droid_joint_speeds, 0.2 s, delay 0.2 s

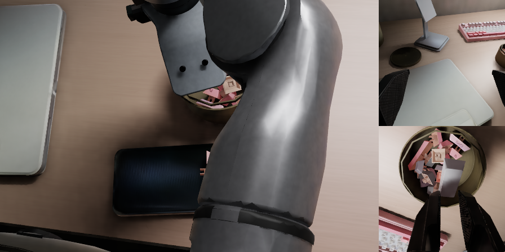R joints -101 -23 95 47 -20 -68 50, 297 -32 93, 0 -1 -100, -36 93 0, 16. L joints 15 18 73 -38 -20 46 -82, 169 279 190, 90 -36 -26, -36 -93 3, 82. Camera 20 -212 708, 28 27 -92, 17 -96 -23

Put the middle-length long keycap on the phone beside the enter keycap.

[0.00, 0.00, 0.01, 0.00, -0.02, 0.00, -0.03, 0.89, 0.00, 0.00, 0.00, 0.00, 0.00, 0.00, 0.00, 0.00]
